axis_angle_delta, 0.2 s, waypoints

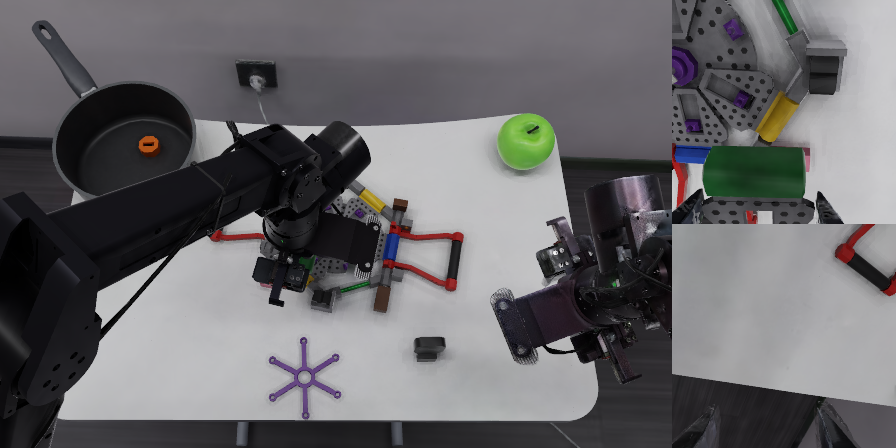R 241 -276 154, 20 4 -98, 92 34 20, 48. L 332 29 87, 8 3 -100, -97 23 -7, 51. Camera 19 -13 841, 42 -2 -91, 0 -100 2

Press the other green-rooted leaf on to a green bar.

right gripper: 4.7
left position: 0.0 -1.3 -0.2; rotation: 0.10 0.01 -0.99 11.5; gripper: 1.1
